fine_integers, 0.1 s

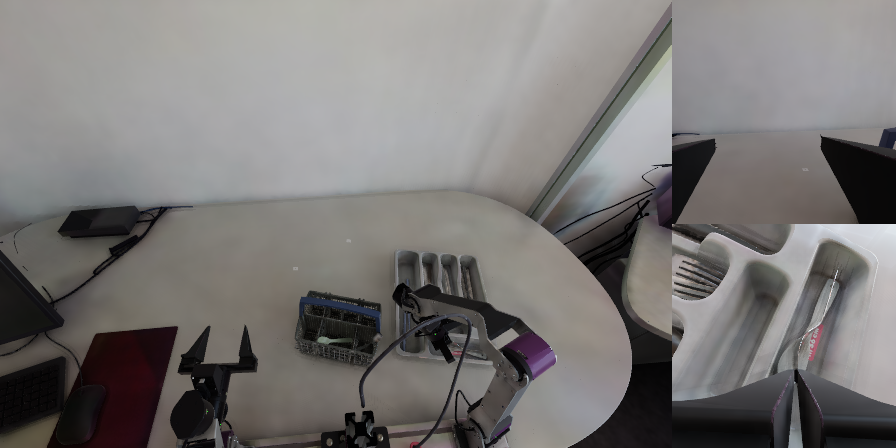R 220 -281 44, -10 -47 -87, -97 -14 19, 4. L 236 284 224, 100 -6 3, -6 -100 -2, 87. Camera -56 38 906, 66 -4 -75, -8 -100 -2
22037,-28093,4382,20657,-16974,3133,360,23604,28368,22389,21677,-797,22293,8700

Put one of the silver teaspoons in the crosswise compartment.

22028,-28157,3931,20605,-16910,3184,1638,23604,28368,22389,21677,-797,22293,8700
